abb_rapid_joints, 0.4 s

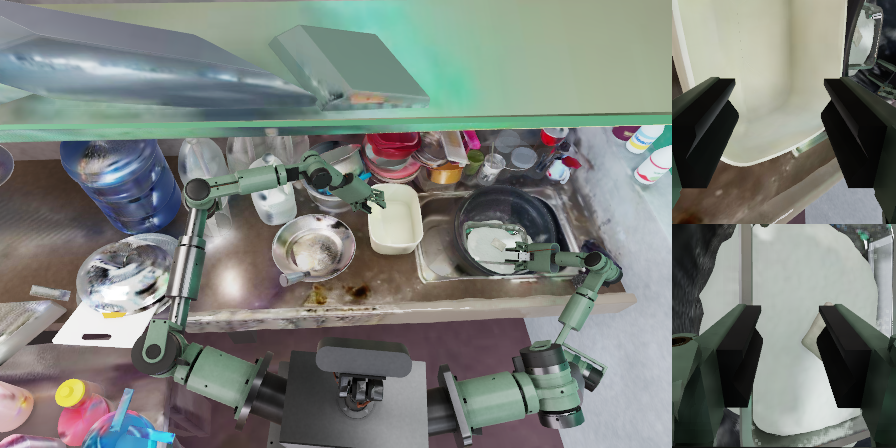R joints 113 -61 -48 -71 47 98 -117, 568 -574 118, 44 37 -82, 88 1 48, 29. L joints -12 73 3 -69 -117 46 -65, 590 -51 335, 12 -62 -78, 4 -78 63, 43. Camera -172 48 1449, 52 2 -85, 8 -100 2
T_ROB_R: MoveAbsJ [113.2,-61.2,-48.3,-71.2,47.4,98.2,-117.0], vmax, fine, tool0;
T_ROB_R: g_MoveTo 29.3;
T_ROB_L: MoveAbsJ [-11.5,73.0,3.5,-68.6,-116.6,46.5,-64.9], vmax, fine, tool0;
T_ROB_L: g_MoveTo 42.9;

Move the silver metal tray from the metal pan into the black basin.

T_ROB_R: MoveAbsJ [121.1,-49.0,-53.7,-77.0,56.2,110.5,-102.4], vmax, fine, tool0;
T_ROB_R: g_MoveTo 30.3;
T_ROB_L: g_MoveTo 44.6;
